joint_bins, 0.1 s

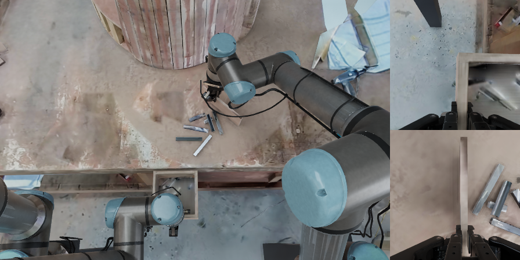R joints 110 -58 90 -122 -90 -24, 571 -99 65, 0 0 -100, -70 72 0, 10. L joints 2 -76 136 -150 -89 2, 149 55 -17, 1 -1 -100, 100 -1 1, 14. Camera 72 -12 1003, 37 -1 -93, -2 -100 0

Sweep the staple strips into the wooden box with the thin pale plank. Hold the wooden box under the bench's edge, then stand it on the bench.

128 128 128 128 128 128 0 128 128 128 128 128 128 1
